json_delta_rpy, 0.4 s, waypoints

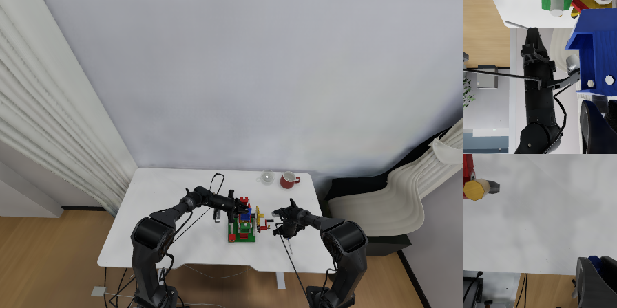R 258 -226 143, -7 -15 -99, 18 -97 14, 10. L 316 -12 298, 0 -86 -51, 100 1 -1, 11. Camera -63 62 1103, 66 -1 -75, 1 -100 2

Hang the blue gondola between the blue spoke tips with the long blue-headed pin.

{"right": {"position": {"x": -0.8, "y": 1.2, "z": 5.7}, "rotation": {"roll": 0.5, "pitch": -0.3, "yaw": -0.9}, "grip": 0.00}, "left": {"position": {"x": 3.6, "y": -1.9, "z": 2.8}, "rotation": {"roll": -0.3, "pitch": -0.1, "yaw": 0.1}, "grip": 0.00}}
